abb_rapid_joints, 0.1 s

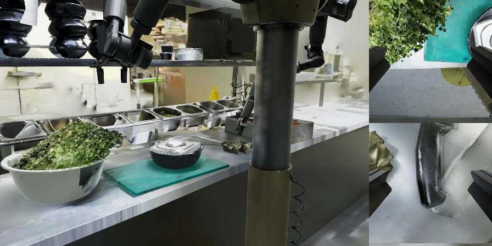R joints -66 51 43 -80 51 57 -17, 427 -331 71, 23 21 -95, 68 -74 0, 78. L joints -126 -79 112 -112 -33 139 -40, 407 420 375, 0 0 -100, 3 -100 0, 78. Camera -590 922 444, 75 -63 -19, -65 -76 0
T_ROB_R: MoveAbsJ [-66.2,51.2,43.3,-80.2,50.8,57.3,-16.5], vmax, fine, tool0;
T_ROB_R: g_MoveTo 77.6;
T_ROB_L: MoveAbsJ [-126.3,-79.3,111.8,-112.4,-33.3,139.2,-39.7], vmax, fine, tool0;
T_ROB_L: g_MoveTo 77.6;

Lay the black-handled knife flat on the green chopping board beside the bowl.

T_ROB_R: MoveAbsJ [-66.7,51.6,43.3,-79.3,50.4,56.1,-16.9], vmax, fine, tool0;
T_ROB_R: g_MoveTo 59.0;
